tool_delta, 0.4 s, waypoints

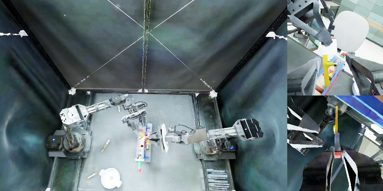R 41 932 198, -89 44 10, 18 55 -81, 9. L 7 934 238, 43 9 -90, -82 -38 -43, 40. Camera 1244, 2 89 45, 100 -2 0

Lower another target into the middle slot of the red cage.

R497487503502507506491 L451570458535492510499
